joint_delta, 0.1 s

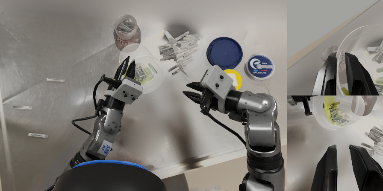R joints -23 -42 -12 -26 16 55 68, 275 -129 141, 39 74 -55, 87 -49 -4, 17. L joints -19 11 -29 -21 22 28 10, 347 17 142, 96 -29 1, -25 -83 -49, 10. Camera 106 -21 700, 26 0 -96, 2 -100 0

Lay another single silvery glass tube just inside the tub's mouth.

R515501483489500481501499 L498534588386420628365490
